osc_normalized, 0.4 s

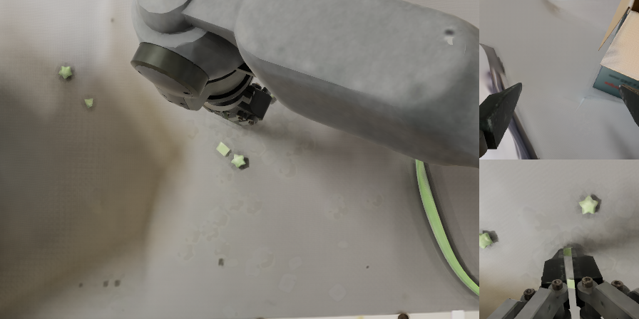R 381 -119 10, 0 0 -100, -40 -91 0, 9. L 289 580 254, 71 -39 -59, -47 -88 1, 88. Camera 146 -197 857, 21 8 -97, 3 -100 -8

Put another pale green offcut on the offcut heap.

[-0.002, 0.003, 0.054, 0.000, 0.000, 0.000, 0.84, 0.000, 0.000, 0.000, 0.000, 0.000, 0.000, -1.00]
